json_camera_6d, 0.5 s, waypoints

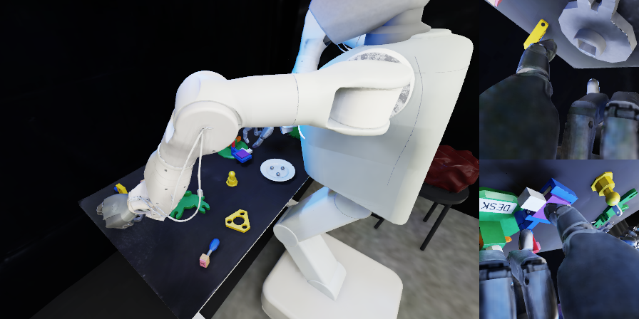R 50 -70 964, -33 85 41, 64 52 -56, 28, tips -47 -75 201, -45 -112 201, -26 -75 100, -5 -78 93, 13 -85 83. L -392 162 723, -38 32 86, -78 39 -49, 59, tips -50 63 199, -50 132 200, -25 77 99, -4 79 94, 15 84 84. Camera 622, 0 -79 -62
{"right": {"position": [0.050, -0.070, 0.964], "rotation": [0.688, -0.075, 0.722, 0.644, 0.520, -0.560], "gripper": 0.028, "thumb": [-0.047, -0.075, 0.201], "index": [-0.045, -0.112, 0.201], "middle": [-0.026, -0.075, 0.100], "ring": [-0.005, -0.078, 0.093], "little": [0.013, -0.085, 0.083]}, "left": {"position": [-0.392, 0.162, 0.723], "rotation": [0.498, 0.861, -0.101, -0.777, 0.392, -0.492], "gripper": 0.059, "thumb": [-0.050, 0.063, 0.199], "index": [-0.050, 0.132, 0.200], "middle": [-0.025, 0.077, 0.099], "ring": [-0.004, 0.079, 0.094], "little": [0.015, 0.084, 0.084]}}

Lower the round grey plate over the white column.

{"right": {"position": [0.050, -0.069, 0.964], "rotation": [0.689, -0.075, 0.721, 0.644, 0.521, -0.561], "gripper": 0.031, "thumb": [-0.047, -0.075, 0.201], "index": [-0.045, -0.112, 0.201], "middle": [-0.026, -0.076, 0.100], "ring": [-0.005, -0.078, 0.093], "little": [0.013, -0.085, 0.083]}, "left": {"position": [-0.397, 0.182, 0.740], "rotation": [0.498, 0.860, -0.111, -0.776, 0.384, -0.500], "gripper": 0.062, "thumb": [-0.050, 0.063, 0.199], "index": [-0.050, 0.132, 0.200], "middle": [-0.025, 0.077, 0.099], "ring": [-0.004, 0.079, 0.094], "little": [0.015, 0.084, 0.084]}}
